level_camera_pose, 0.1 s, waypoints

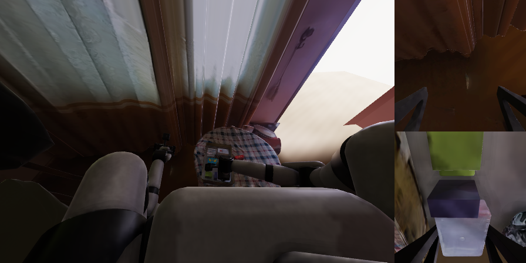R 165 692 286, 11 99 -4, 16 2 99, 53. L -221 644 464, -14 69 71, 97 22 -3, 89. Base. Camera 722, 0 72 70, 100 0 0
R541673322511599496516502599053 L445661366486569571597522497089 B500500500

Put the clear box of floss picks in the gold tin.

R541674322512599496516502599049 L445661366487569571597522497089
